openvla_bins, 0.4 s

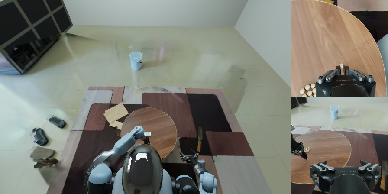R 332 448 1065, -18 -24 95, 98 -13 15, 104. L 41 478 1310, 33 61 72, -6 78 -63, 10. Camera 1356, 1 -62 -78

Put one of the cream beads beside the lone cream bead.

128 128 128 128 128 128 255 134 133 133 128 128 128 0
